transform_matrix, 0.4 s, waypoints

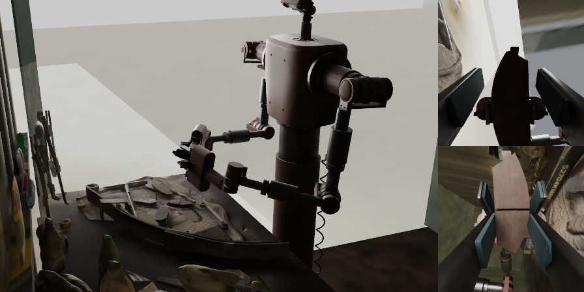R 429 -52 192, 50 87 3, 16 -5 -99, 33. L 464 -37 197, 27 -96 9, -17 5 98, 54. Camera 956 1670 880, -33 -88 -34, -94 35 0
right matrix: 0.853 0.161 0.496 0.429 -0.494 -0.053 0.868 -0.052 0.166 -0.986 0.034 0.192; gripper: 0.033
left matrix: 0.946 -0.175 0.273 0.464 0.285 0.047 -0.957 -0.037 0.154 0.984 0.095 0.197; gripper: 0.054

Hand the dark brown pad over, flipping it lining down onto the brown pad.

right matrix: 0.854 0.164 0.495 0.429 -0.493 -0.054 0.868 -0.053 0.169 -0.985 0.035 0.192; gripper: 0.020
left matrix: 0.944 -0.185 0.273 0.463 0.286 0.047 -0.957 -0.039 0.165 0.982 0.097 0.197; gripper: 0.022
